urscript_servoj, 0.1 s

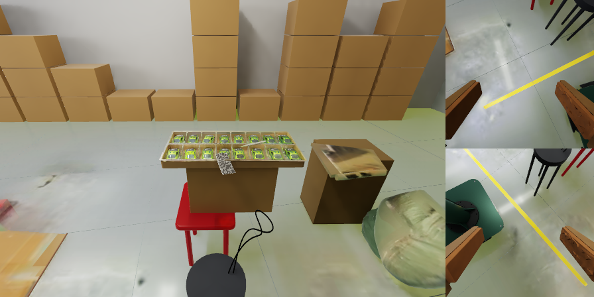R joints 25 10 90 153 -41 -47 -118, 303 -332 10, 28 43 -86, 86 -51 3, 65. L joints -50 -24 50 -144 -45 49 -27, 424 550 -61, 44 -15 -89, -28 -96 2, 62. Base. Camera 299 1 518, 87 -1 -49, -1 -100 0
servoj([0.4425, 0.1675, 1.5702, 2.6745, -0.7072, -0.8278, -2.0603]) # right
rq_move(25) # right
servoj([-0.8724, -0.4150, 0.8779, -2.5057, -0.7866, 0.8601, -0.4626]) # left
rq_move(36) # left
set_base([0.000, 0.000, 0.0000])

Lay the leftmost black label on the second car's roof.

servoj([0.3603, 0.4503, 1.6483, 2.6976, -0.7597, -1.0230, -1.8517]) # right
rq_move(174) # right
servoj([-0.9507, -0.3174, 0.8662, -2.5217, -0.8192, 0.9546, -0.6265]) # left
rq_move(179) # left
set_base([0.000, 0.000, 0.0017])
